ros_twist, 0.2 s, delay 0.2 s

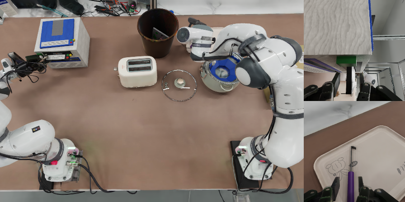R 723 -274 74, 55 -38 -74, -55 -83 2, 36. L 517 631 159, 53 -85 -3, 2 -3 100, 35. Camera -94 17 1061, 35 0 -94, -1 -100 -1

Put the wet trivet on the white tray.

right_twist: {linear: {x: 0.000, y: 0.000, z: 0.000}, angular: {x: 0.00, y: 0.00, z: 0.00}}
right_gripper: {position: 0.036}
left_twist: {linear: {x: 0.002, y: 0.002, z: -0.001}, angular: {x: 0.00, y: 0.00, z: 0.00}}
left_gripper: {position: 0.035}
